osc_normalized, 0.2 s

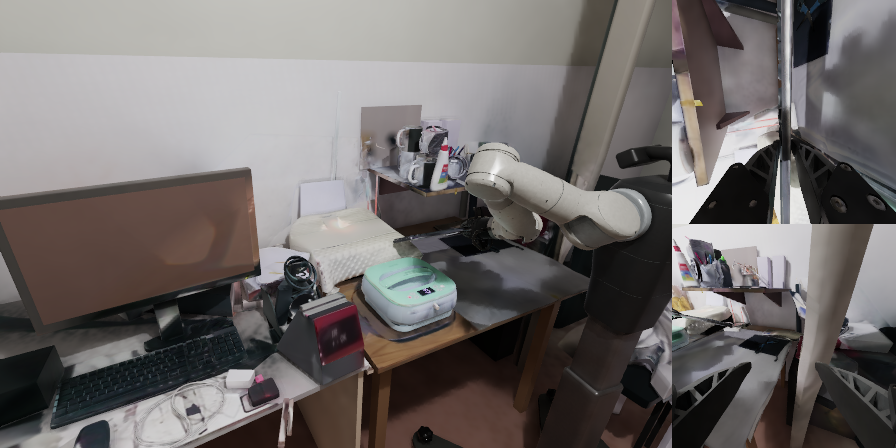R 250 -408 258, 90 35 -26, 36 -93 1, 82. L 427 210 224, 89 1 -45, -45 1 -89, 13. Camera -473 1065 744, 85 -34 -40, -37 -93 0

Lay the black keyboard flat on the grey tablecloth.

[0.000, 0.000, 0.000, 0.000, 0.000, 0.000, -1.00, -0.065, -0.291, -0.031, -0.006, 0.007, 0.038, 1.00]
